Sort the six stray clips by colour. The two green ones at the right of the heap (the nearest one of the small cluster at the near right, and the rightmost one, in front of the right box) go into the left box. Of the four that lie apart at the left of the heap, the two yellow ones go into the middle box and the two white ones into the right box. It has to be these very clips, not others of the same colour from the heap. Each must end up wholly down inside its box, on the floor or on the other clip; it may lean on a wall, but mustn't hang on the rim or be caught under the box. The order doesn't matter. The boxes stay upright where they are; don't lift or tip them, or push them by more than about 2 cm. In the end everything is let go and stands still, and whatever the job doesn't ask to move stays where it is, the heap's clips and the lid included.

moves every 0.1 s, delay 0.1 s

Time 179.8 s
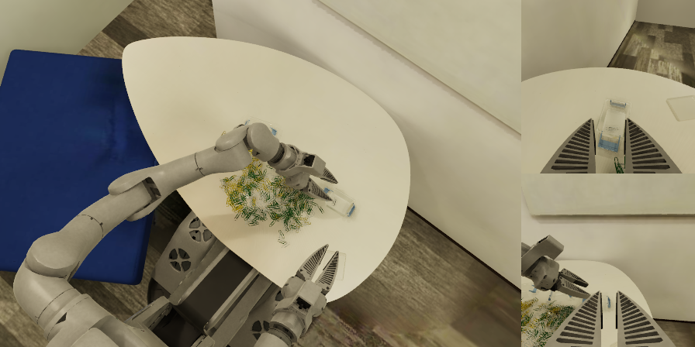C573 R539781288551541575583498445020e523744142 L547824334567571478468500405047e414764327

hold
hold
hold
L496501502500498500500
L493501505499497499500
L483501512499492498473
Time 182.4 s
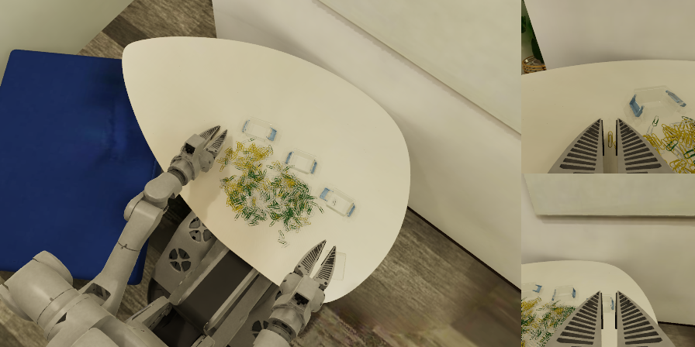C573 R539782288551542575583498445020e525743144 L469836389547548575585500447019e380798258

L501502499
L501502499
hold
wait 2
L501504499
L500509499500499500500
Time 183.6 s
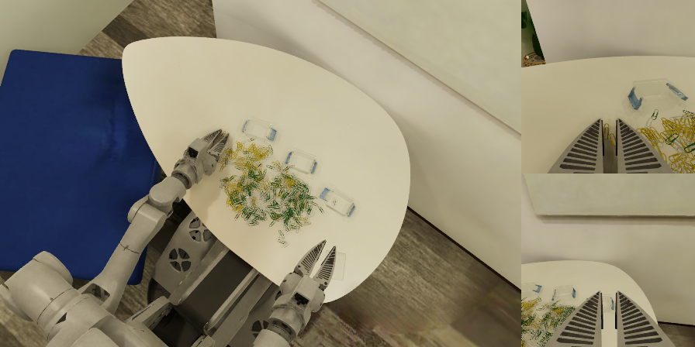C573 R539782288551542575583498445020e525743144 L469842388545548575586500449019e379798258

L498503501
L499503500
L499503500
L499502500
L499502499
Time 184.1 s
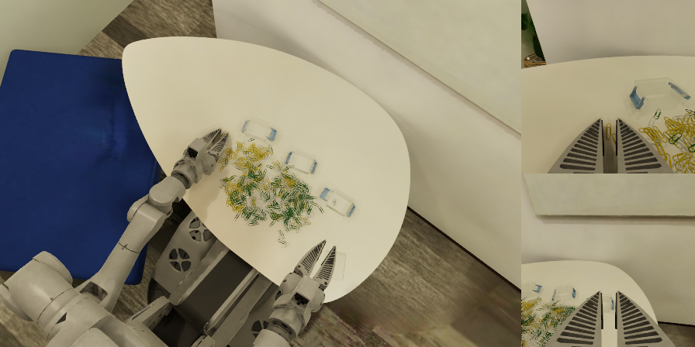C573 R539782288551542575583498445020e525743144 L469842388545547576586500449019e377798259

L499503499
L499503499
L499502499
L499502499
L499503499499500500488
L499503499499500500488
L498502500
L497502500
L497502500
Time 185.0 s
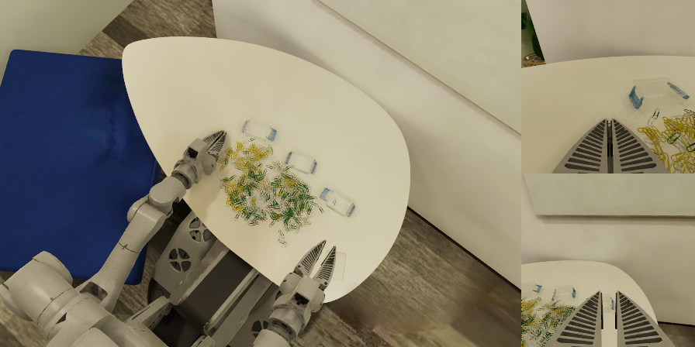C573 R539782288551542575583498445020e525743144 L470842388545548575586500449004e377798259

L497502501
L497502501
L497502500
L497502500
L497502501
L497502500
L497502500
L497500501500500500516
L497499500500500500516
L498500500500500501510
L497501501
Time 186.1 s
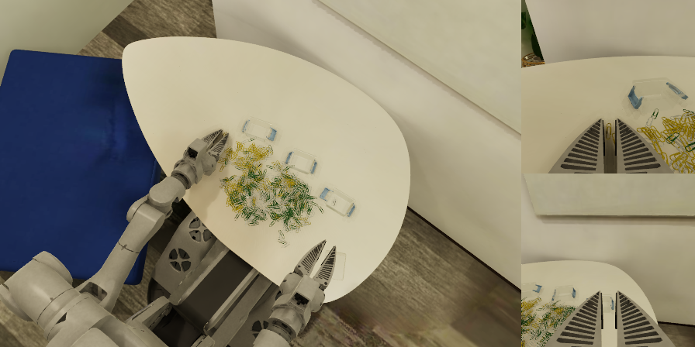C573 R539782288551542575583498445020e525743144 L470842387546547575585499448018e377798259

L497502502e493499506
L496503502e492499506
L497503501500500501488
L497503500500499500488
L497502500
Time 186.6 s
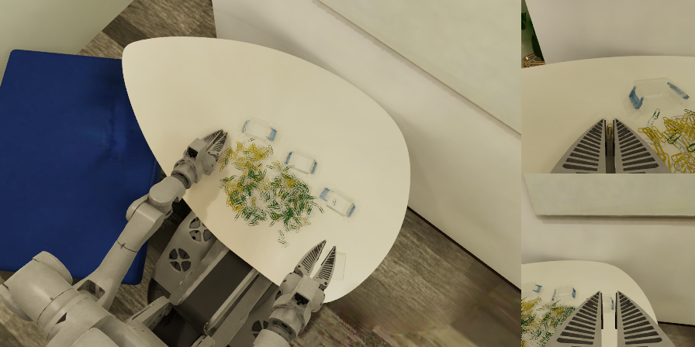C573 R539782288551542575583498445020e525743144 L470842388546547575586500448002e375798260

L497502500499500501505
L498502500
L498502500
L498502500
L498502500
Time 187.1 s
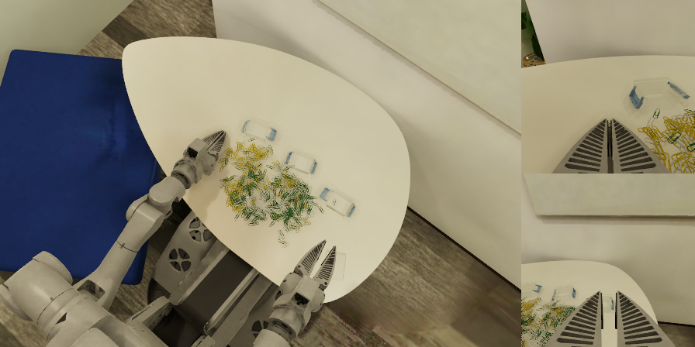C573 R539782288551542575583498445020e525743144 L469842388546548575586500448003e375798260

L498502500
L498502500
L498502500
L498502500
L498499500
L498496500
L499491501
L499485502
L500484503
L501487503
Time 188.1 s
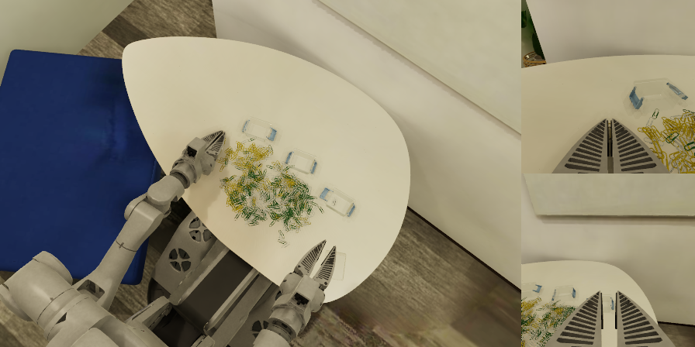C573 R539782288551542575583498445020e525743144 L469839387545549575586500448003e376798261

L501492503
L501494503
L501495502
L501495502
L501495502
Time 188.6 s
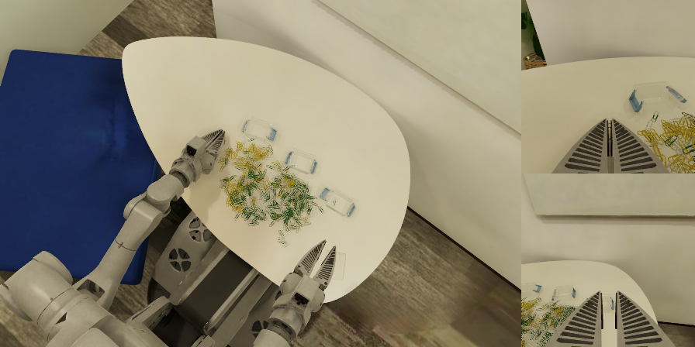C573 R539782288551542575583498445020e525743144 L469838387545549575586500448003e376798261

L500496502
L500498501
hold
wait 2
L502497500
L504495498500501500500
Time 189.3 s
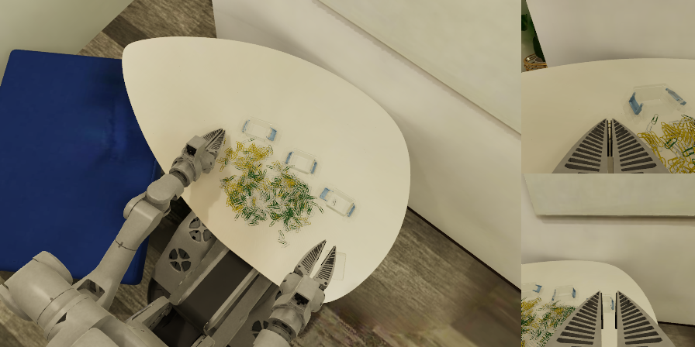C573 R539782288551542575583498445020e525743144 L469837388545548575586500448003e376798262

L511490495500504500500
L516487493499506500500
L523483490499509501500
L530481487498511501500
L536482485498513501500
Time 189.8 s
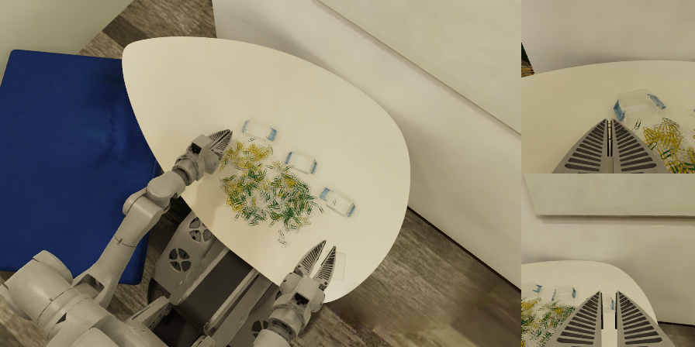C573 R539782288551542575583498445020e525743144 L478831383553551568579500438003e376798268

L540484484498514501500
L542489484498515502500
L544492484498516502500
L543497485498516502500
L542498486498515503500
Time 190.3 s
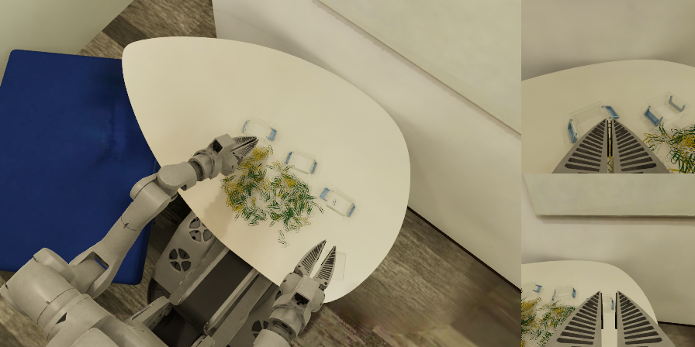C573 R539782288551542575583498445020e525743144 L499826373568555549559499419003e379795285

L541499487499515503500
L541497488499515502500
L538499490499513502500
L536498491499512502500
L532499492499511502500
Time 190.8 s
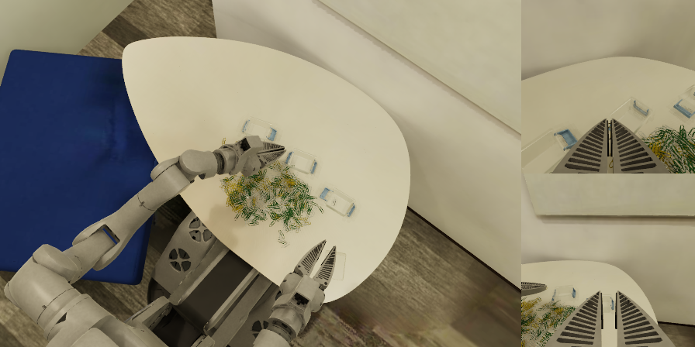C573 R539782288551542575583498445020e525743144 L519826365575559529537500407003e386790302

L528500495500510502500
L522501496500508501500
L518501497499506500500
L512502497499504500500
L507502498
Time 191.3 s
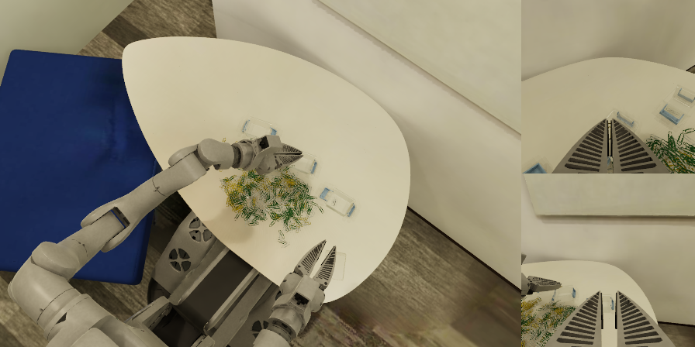C573 R539782288551542575583498445020e525743144 L529827363577561520525500403003e392784311

L503502498
L502502498
L502501498
L502501497
L501501497
L501501497
L501501498
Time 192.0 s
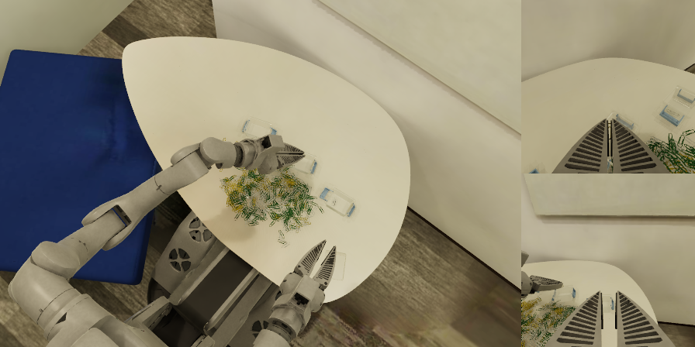C573 R539782288551542575583498445020e525743144 L530827363577561519524500403003e392784312

hold
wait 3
L500505500
L500510500
L499514499
L499516500
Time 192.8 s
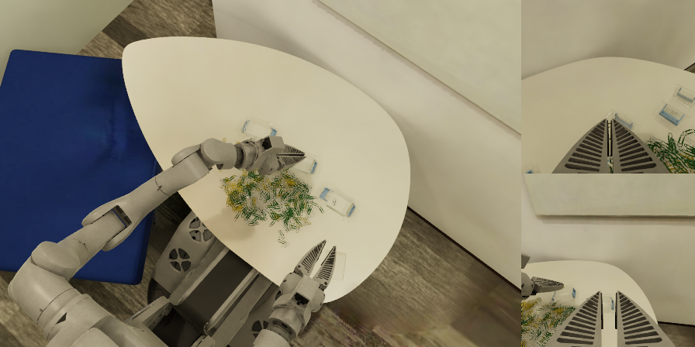C573 R539782288551542575583498445020e525743144 L531830362577561519524499403003e392784311

L499512500
L498508501
L498504501500500501510
L498503501500500501510
L498501502501500501505
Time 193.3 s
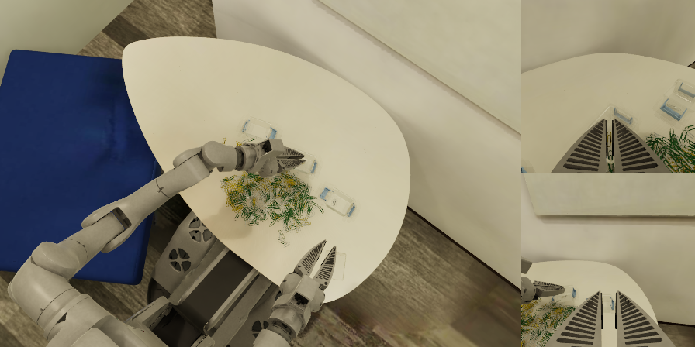C573 R539782288551542575583498445020e525743144 L531833362577561518523499403012e392785311

L499501502
L499500503
L498499504
L499496503
L499492502
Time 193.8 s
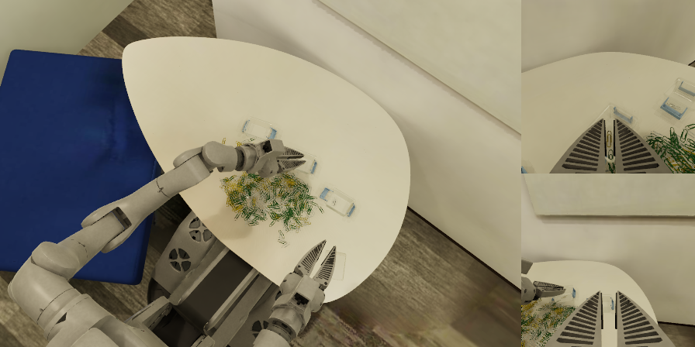C573 R539782288551542575583498445020e525743144 L530834362577562518524500403012e391784311

L494484503500501499500
L489479504
L473481508500503498527
L461485510501506497527
L445495515501507497514
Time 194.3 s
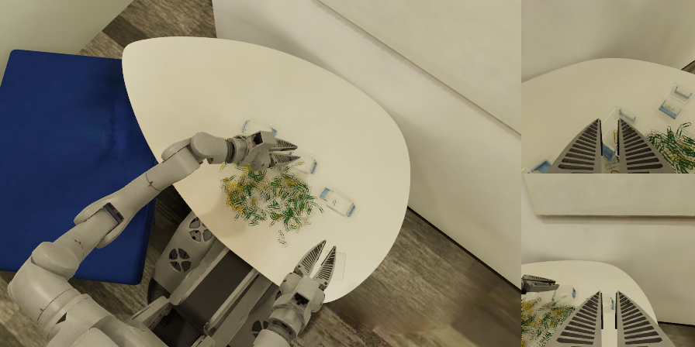C573 R539782288551542575583498445020e525743144 L518824367580558514518500402037e380781313

L437500515501508496500
L433506515501509496500
L432511514500509497500
L434517515500508497500
L436522515500508497500
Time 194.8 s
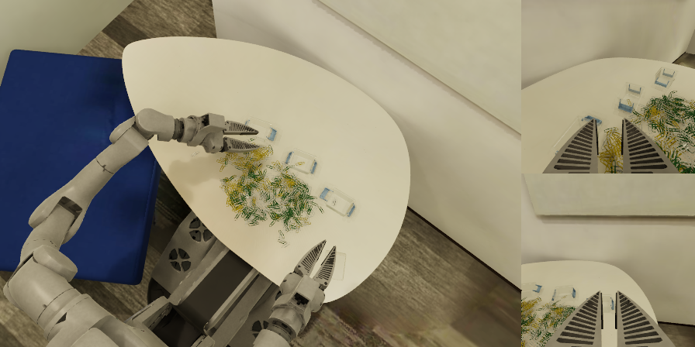C573 R539782288551542575583498445020e525743144 L489824376586551504504501400038e360775312

L446528512499507497500
L455530512499505498500
L470522508500503498500
L482511507
L492504504e499493506
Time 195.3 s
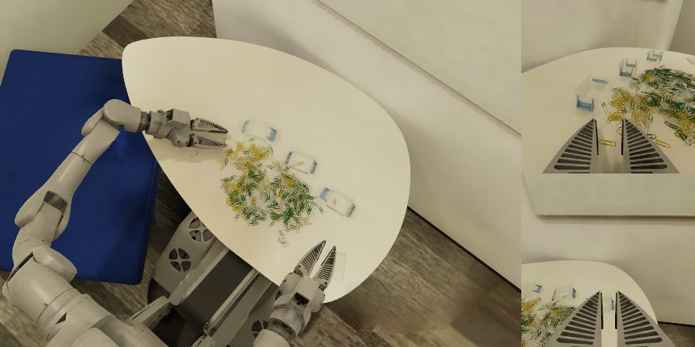C573 R539782288551542575583498445020e525743144 L470837381587549497496500400038e355771312

L498500502e499493506
L499499502
hold
hold
hold
hold
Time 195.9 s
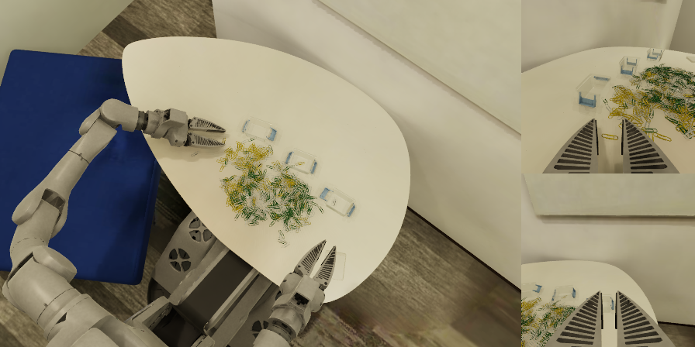C573 R539782288551542575583498445020e525743144 L469837382588548497496500400038e355769315

hold
L500504500500503500500
L501508499500506500500
L501508502500506500500
L502507503500504500500
L502505502e508490513
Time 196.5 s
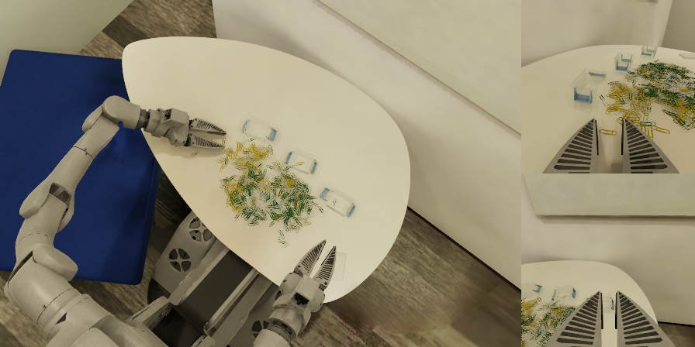C573 R539782288551542575583498445020e525743144 L469841381587548490489499401038e359768318

L502503500501502500500e504489511
L497501505
L498502504
L500502501
hold
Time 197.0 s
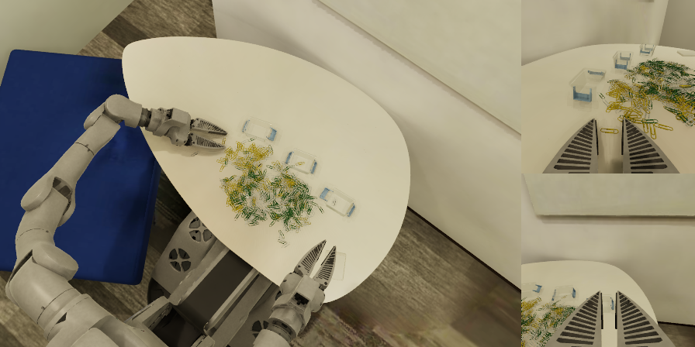C573 R539782288551542575583498445020e525743144 L469842381587548489488500401039e361766321

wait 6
L499500500
L498498500
L498499500
L498501500
L498502500e500492506
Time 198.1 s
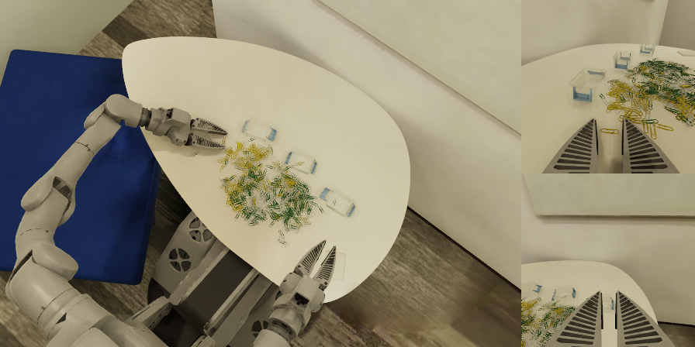C573 R539782288551542575583498445020e525743144 L470842381587548489487500401039e361765321

L499502500e500491506
L496502502500500501484
L497502501500500500484
L498502501500500500494
L498502500
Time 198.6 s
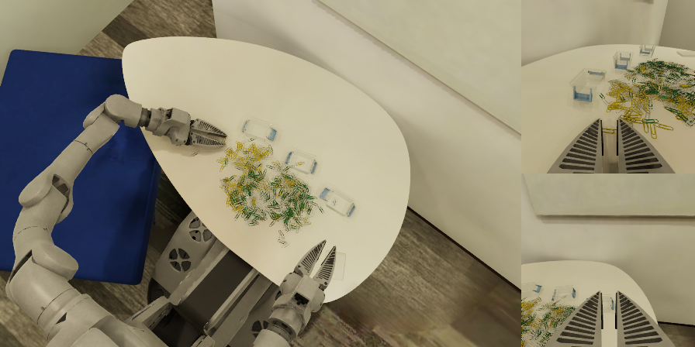C573 R539782288551542575583498445020e525743144 L469842382587547489487500401022e361764322

L498502499
L499502499
L499502499
L499502499
L499502499
L499502499
L499502499
L499502499
L499499499
L499496499
L499491499
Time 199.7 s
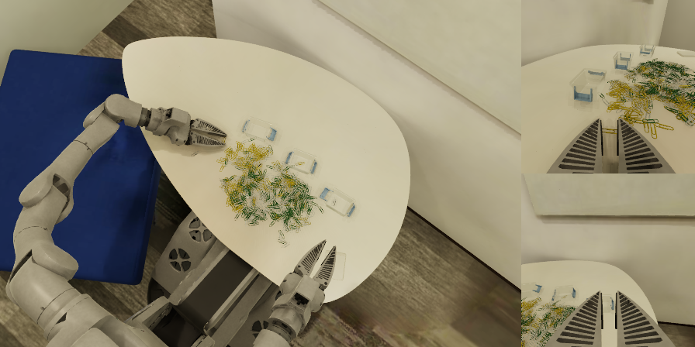C573 R539782288551542575583498445020e525743144 L469842381587548488487500401023e360763323

L499486500
L499487500e491489502
L499491500e493489503
L498495501
L500497500
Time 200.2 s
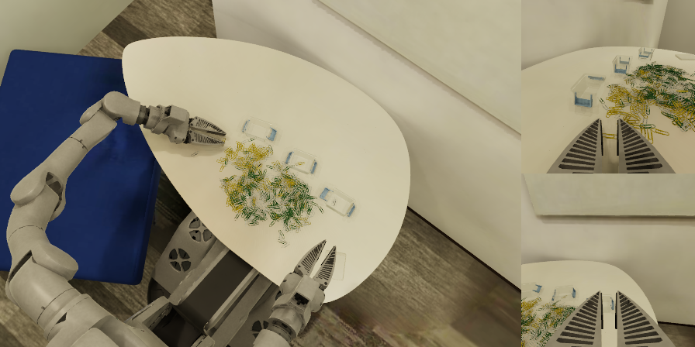C573 R539782288551542575583498445020e525743144 L469837382587548489487500401023e358760323

hold
hold
hold
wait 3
L500499500500498500500
L500499500500496500500
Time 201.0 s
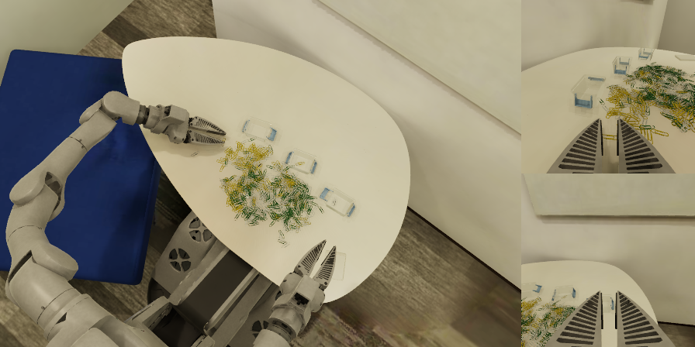C573 R539781288551542575583498445020e525743144 L469837381587548490488500401023e356760322

L498501499500492501500
L498501499500488501500
L497505494499484501500
L496507492498481501500
L495510488498479501500
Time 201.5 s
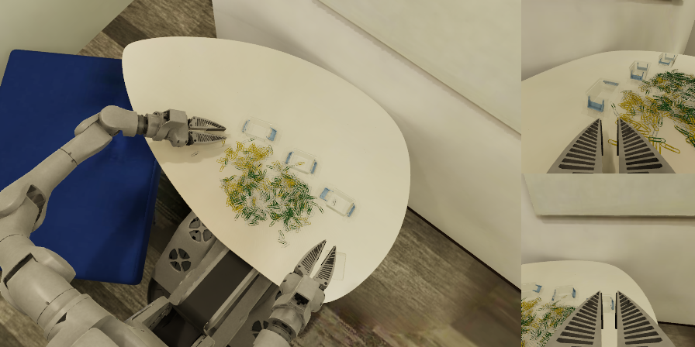C573 R539781288551542575583498445020e525743144 L469834384587547516518501402023e344762310

L496509488498476501500
L497508486498473501500
L498506487498470500500
L500503489498468500500
L501501491498466499500
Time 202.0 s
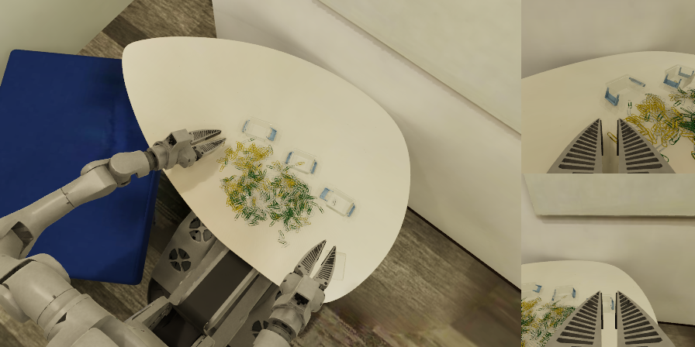C573 R539781288551542575583498445020e525743144 L468837382569548554561501421023e341772294

L503497494499466498500
L503492499501465498500
L504490501501468498500
L504491502500472498500
L502494503500481499500e557523472
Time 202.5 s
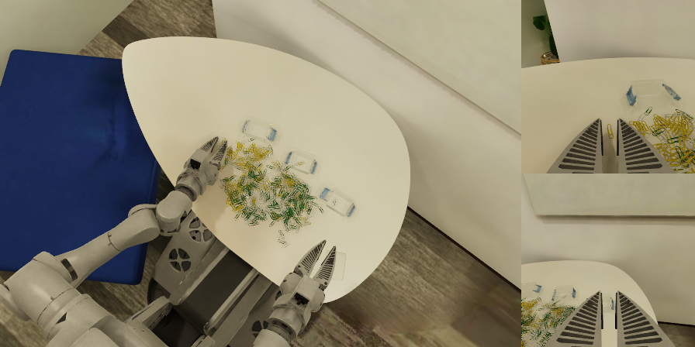C573 R539781288551542575583498445020e525743144 L468838380528548583595501467023e362792278

L503495503500488499500e543514472
L501501499499494499500
hold
L498498501
L497498501
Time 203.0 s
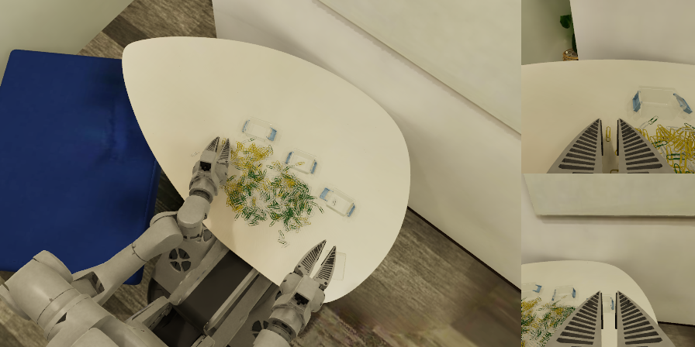C573 R539781288551542575583498445020e525743144 L469836380520548585597499477023e375798271

L497499501
L498499501
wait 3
L499504500
L500509500
L500513499e509502487
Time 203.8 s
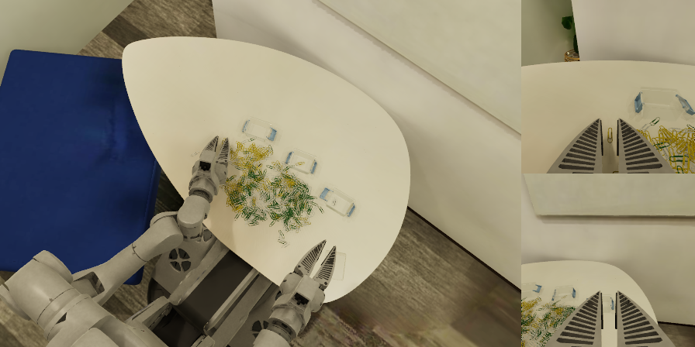C573 R539781288551542575583498445020e525743144 L469838381520547586597500478023e376798269

L501513499499500500500e511502483
L501513497
L501509498
L499506500
L499505500e505501491
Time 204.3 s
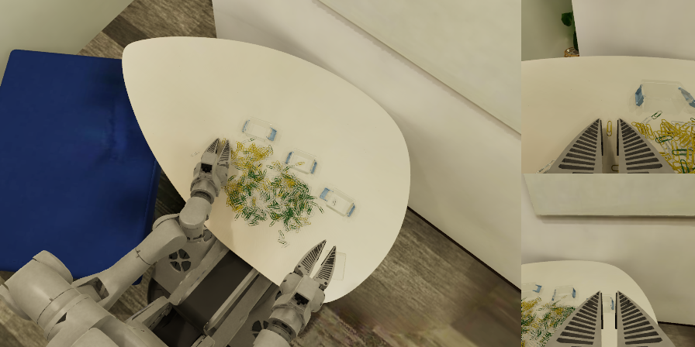C573 R539781288551542575583498445020e525743144 L469841380519548585598500478023e378798266

L499504500e505501491
L501505497
L500504498
L500503499
L500502499
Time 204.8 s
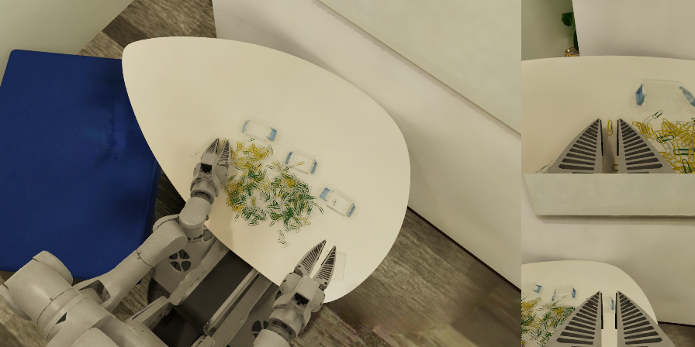C573 R539781288551542575583498445020e525743144 L469842381519548585598500478023e379798264

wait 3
L500501500
L500502500
L500502500500500500484
L500502500500499500484
L500502499e504500494
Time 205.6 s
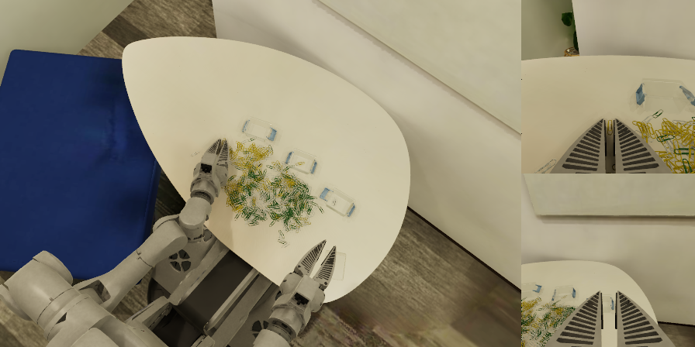C573 R539781288551542575583498445020e525743144 L469842381519548586598499479002e379798264

L500501499500500500505e504500495
hold
hold
hold
hold
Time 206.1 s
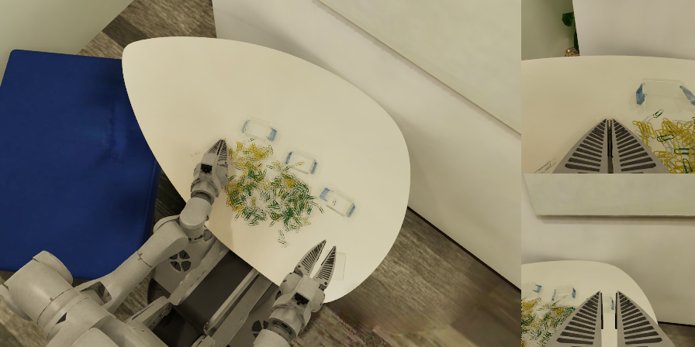C573 R539781288551542575583498445020e525743144 L469842381519548586598500478003e380798263

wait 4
L500498499
L500495499
L500490500
L500485501
L500487501
L500490501
